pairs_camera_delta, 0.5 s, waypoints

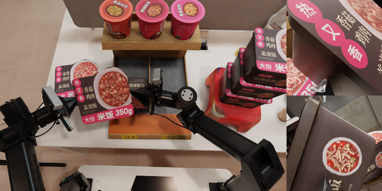R -40 -12 644, -98 -20 -3, 9 -59 80, 0. L -224 10 632, 77 -48 42, 61 75 -25, 0. Camera 873, 0 -39 -92

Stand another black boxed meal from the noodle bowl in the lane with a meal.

R: position x=+40 y=+54 z=+11 rotation rx=+22.3 ry=-2.5 rz=-6.5 | L: position x=+57 y=+40 z=+9 rotation rx=+21.2 ry=-1.2 rz=+15.5
